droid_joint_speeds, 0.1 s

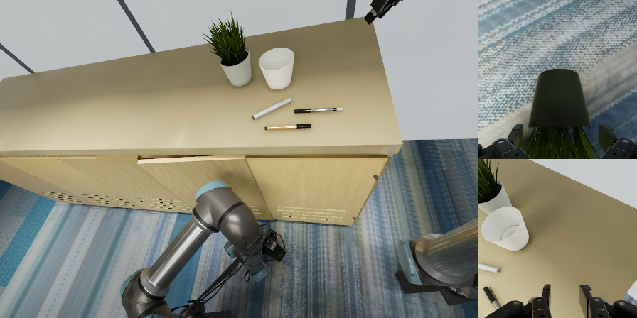R joints 75 -91 61 -79 -64 147, 554 -363 1033, 39 35 -85, 41 -89 -17, 37. L joints 30 -16 117 -193 -103 -100, 288 124 84, -17 -14 -98, -64 77 0, 88. Camera 5 2 1394, 57 12 -82, -18 -95 -26

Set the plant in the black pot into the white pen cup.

[0.00, 0.00, 0.00, 0.00, 0.00, 0.00, 0.58, -0.02, 0.10, -0.06, -0.04, 0.00, -0.02, 0.00]
